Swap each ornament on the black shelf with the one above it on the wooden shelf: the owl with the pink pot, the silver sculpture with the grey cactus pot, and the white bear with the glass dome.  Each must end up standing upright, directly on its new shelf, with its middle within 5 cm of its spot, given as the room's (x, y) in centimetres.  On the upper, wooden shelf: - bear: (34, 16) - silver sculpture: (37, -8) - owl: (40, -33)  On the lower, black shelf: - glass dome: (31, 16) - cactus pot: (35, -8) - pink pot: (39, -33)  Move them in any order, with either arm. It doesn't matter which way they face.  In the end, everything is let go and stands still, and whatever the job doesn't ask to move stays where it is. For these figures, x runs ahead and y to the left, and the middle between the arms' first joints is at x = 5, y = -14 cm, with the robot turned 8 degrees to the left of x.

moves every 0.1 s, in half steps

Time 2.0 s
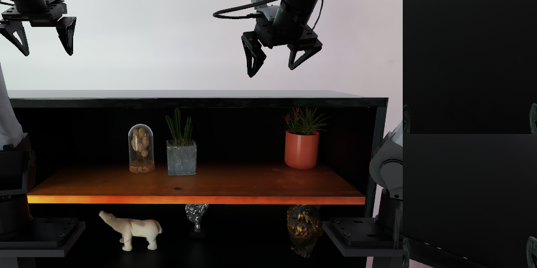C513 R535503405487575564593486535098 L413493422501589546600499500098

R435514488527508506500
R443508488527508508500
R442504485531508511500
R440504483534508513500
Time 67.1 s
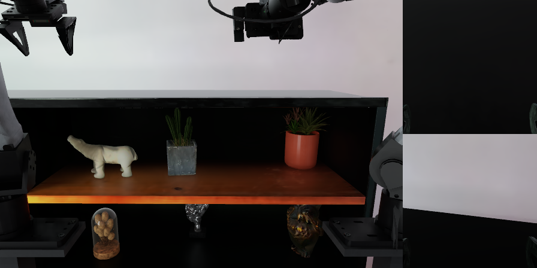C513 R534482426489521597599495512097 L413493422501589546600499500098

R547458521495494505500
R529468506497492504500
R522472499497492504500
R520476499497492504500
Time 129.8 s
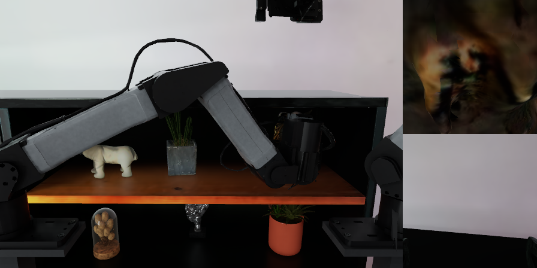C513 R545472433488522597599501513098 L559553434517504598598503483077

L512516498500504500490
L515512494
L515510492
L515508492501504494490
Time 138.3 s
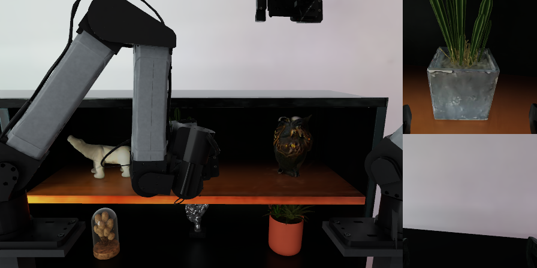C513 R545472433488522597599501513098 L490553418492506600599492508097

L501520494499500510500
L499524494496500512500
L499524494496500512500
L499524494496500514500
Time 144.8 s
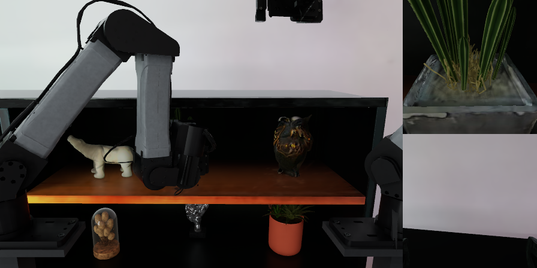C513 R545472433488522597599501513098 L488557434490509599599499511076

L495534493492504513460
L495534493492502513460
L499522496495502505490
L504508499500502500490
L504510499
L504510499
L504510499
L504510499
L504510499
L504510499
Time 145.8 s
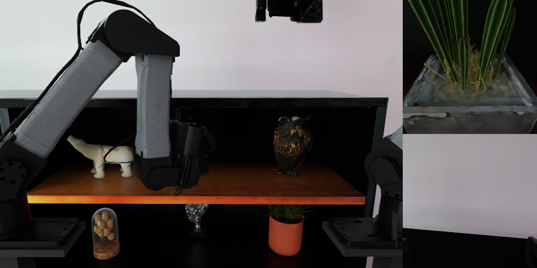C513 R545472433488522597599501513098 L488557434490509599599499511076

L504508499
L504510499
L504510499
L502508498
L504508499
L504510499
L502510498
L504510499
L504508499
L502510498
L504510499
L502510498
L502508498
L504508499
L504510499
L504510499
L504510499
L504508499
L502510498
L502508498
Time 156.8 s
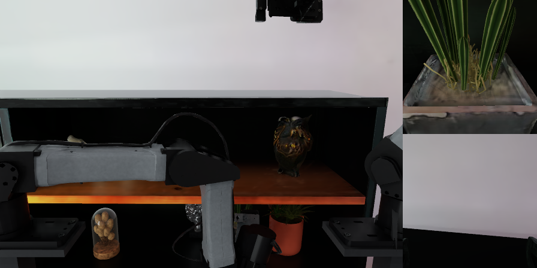C513 R545472433488522597599501513098 L527611428503509600600501497076

L510492516501500504490
L507492519
L503494519501504506490
L497498518499504508490
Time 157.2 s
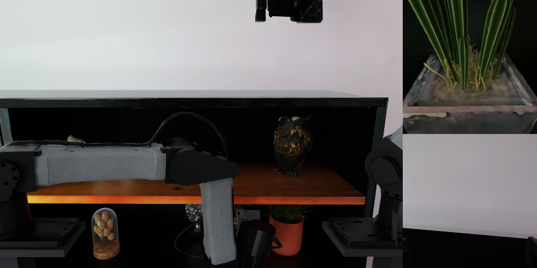C513 R545472433488522597599501513098 L528609430501508600600502499076

L498502516499506508490
L496504514499508508490
L496504512499508508490
L499506508497508508490
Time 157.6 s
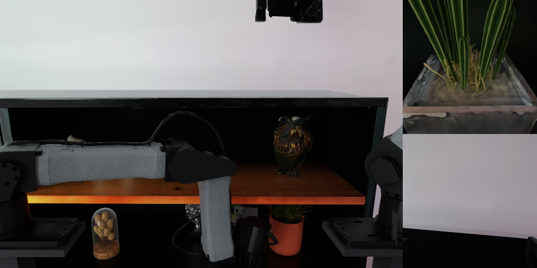C513 R545472433488522597599501513098 L526609433500508600600505499076

L499506508497508508490
L499506510497510508490
L500504512499510508490
L498500514499510506490
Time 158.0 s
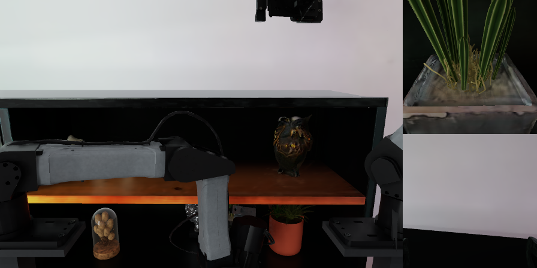C513 R545472433488522597599501513098 L524610435501508600600509499076

L498500512499508504490
L497502510499508504490
L495500505497508504490
L493502503498510502490
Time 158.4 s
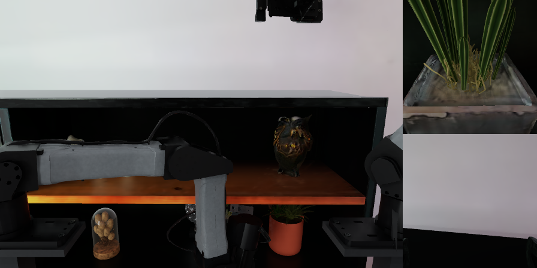C513 R545472433488522597599501513098 L522610437501509600599511498076

L493500503498508502490
L497494504500508498490
L495494505500508500490
L497494504500508500490
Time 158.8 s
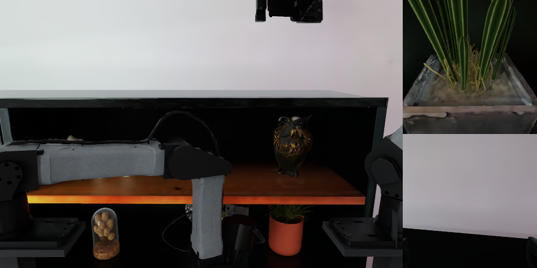C513 R545472433488522597599501513098 L520611437502509600599511497076

L496494501500506500490
L496494499498506500490
L492494499498506500490
L496494499498506500490
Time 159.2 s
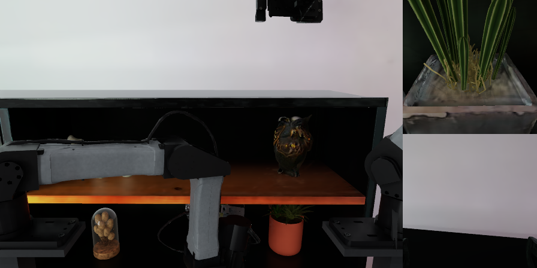C513 R545472433488522597599501513098 L517611437502508600599511497076

L496494501498506502490
L496494501498506502490
L494494501498506502490
L496494499497506504490
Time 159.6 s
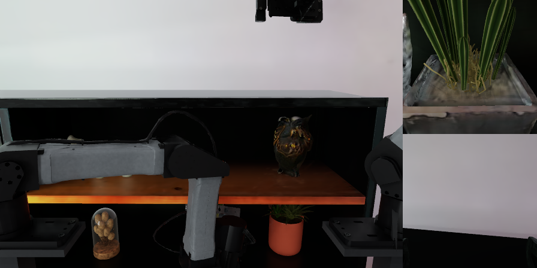C513 R545472433488522597599501513098 L515611437502508600600509497076

L496494501497506504490
L496494499497506504490
L492494501497506504490
L494494501497504504490
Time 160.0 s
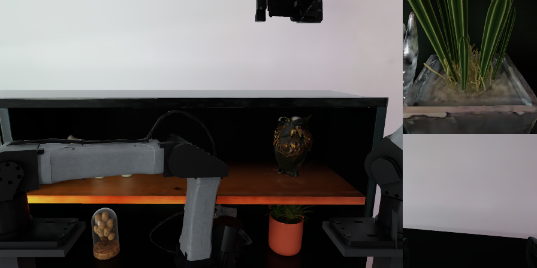C513 R545472433488522597599501513098 L513611436503508600600509496076

L494494501497502506490
L492496503497502506490
L488496502497500508490
L486498502497500508490
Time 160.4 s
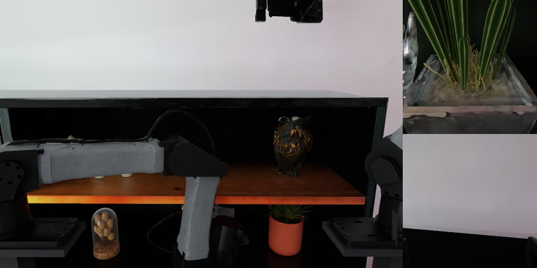C513 R545472433488522597599501513098 L511611436503509600599510497076

L488498502497500506490
L488498502497498506490
L492498503
L492498503
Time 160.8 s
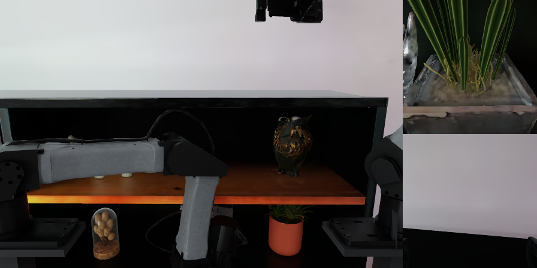C513 R545472433488522597599501513098 L511611436502509600599510497076

L493498503
L493498503
L493498503
L493498503
L493498503
L495498503
hold
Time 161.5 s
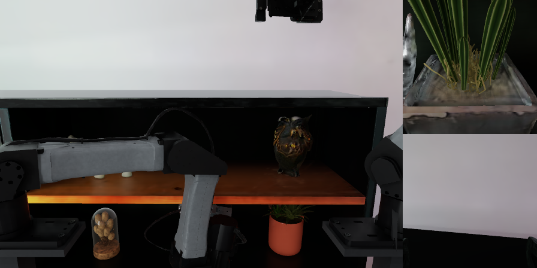C513 R545472433488522597599501513098 L510611436501509600599511497076

hold
hold
hold
hold
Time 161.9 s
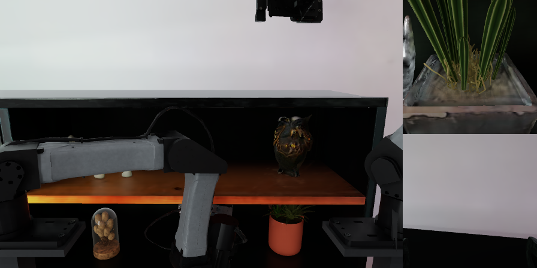C513 R545472433488522597599501513098 L510610436501510600599512498076

hold
L494498499
L486496498498498502490
L476496496496496501490
L470498496496496501490
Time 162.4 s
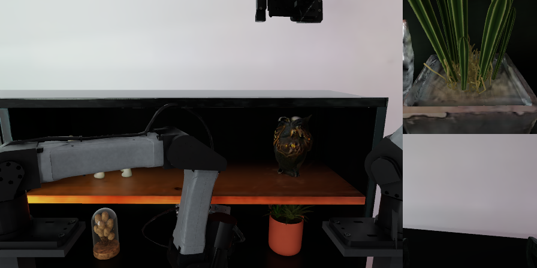C513 R545472433488522597599501513098 L507610436500512599599515498076

L466498495496494497490
L464500495497494495490
L464500495497494493490
L462500494499492494490
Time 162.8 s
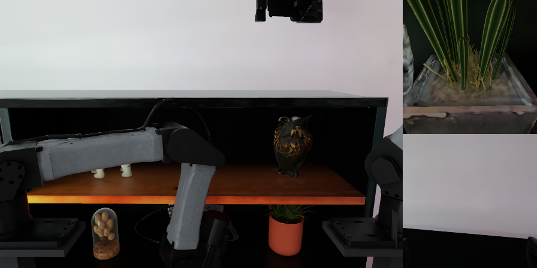C513 R545472433488522597599501513098 L502610435498514599599516500076

L462500494499492494490
L460500494499490494490
L458500494499488494490
L456500494501488494490
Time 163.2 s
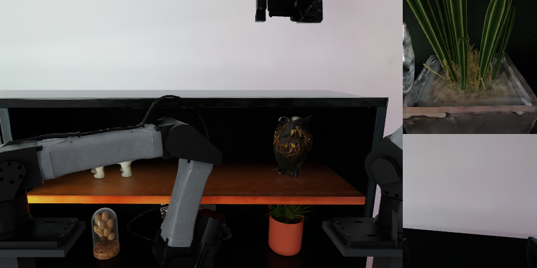C513 R545472433488522597599501513098 L497609435495516599599515503076

L454502493501486496490
L455500491501484496490
L456500494501484496490
L458502494501484496490
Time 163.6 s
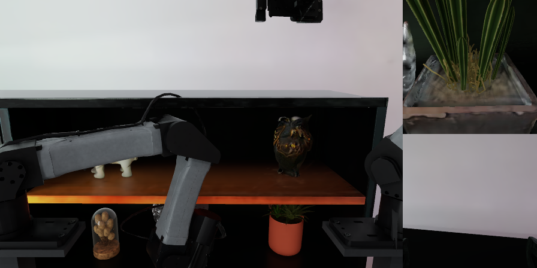C513 R545472433488522597599501513098 L491609434490517598599515507076

L470502496501488496490
L479500495503490496490
L503500496503494496490
L523498497505498497490
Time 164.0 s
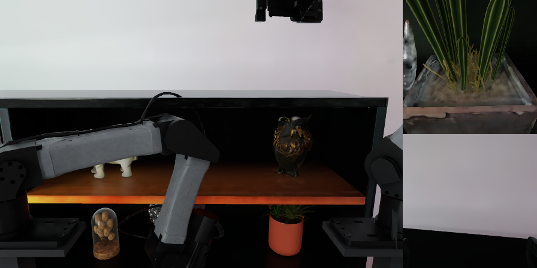C513 R545472433488522597599501513098 L490609434487517598598514510076

L535496497507498495490
L543494494507500491490
L539496484510500487490
L530498474510500485490
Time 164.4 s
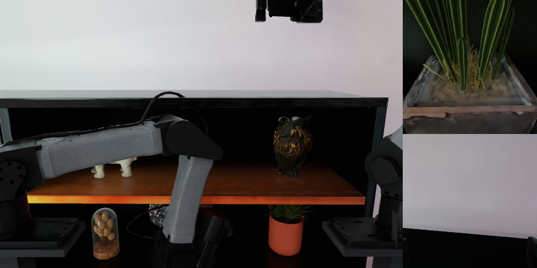C513 R545472433488522597599501513098 L495608435488515598599512511076

L527504466510500485490
L524508463511498483490
L515512468508498485490
L505520466508498487490
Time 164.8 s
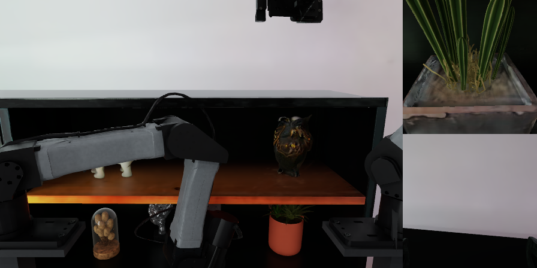C513 R545472433488522597599501513098 L501607432490512599599507509076

L497526467505498491490
L495528469505498491490
L496524471505498491490
L500522474506498489490
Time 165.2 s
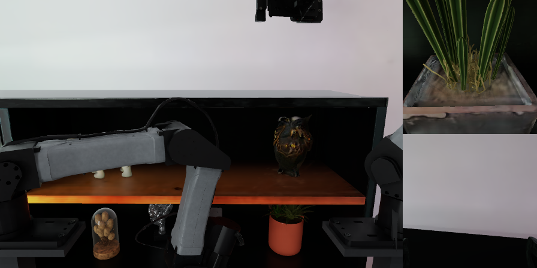C513 R545472433488522597599501513098 L502608429490510599599505510076

L504522476506498489490
L504524476505498491490
L502526476503498492490
L495524479503498494490
